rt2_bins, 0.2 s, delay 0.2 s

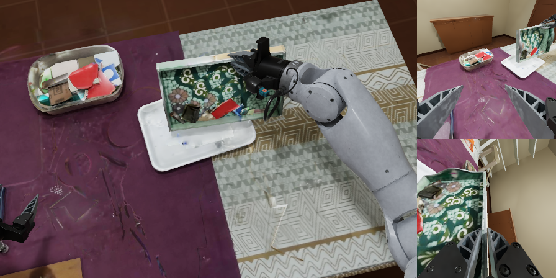R 613 -75 230, 66 66 -36, 47 0 88, 9. L 362 400 216, 78 -30 -55, -38 -93 -3, 78. Camera 139 41 1005, 35 -5 -94, -13 -99 0

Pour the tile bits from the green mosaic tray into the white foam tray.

0 141 141 126 129 121 139 255 128 128 128 128 128 128 0
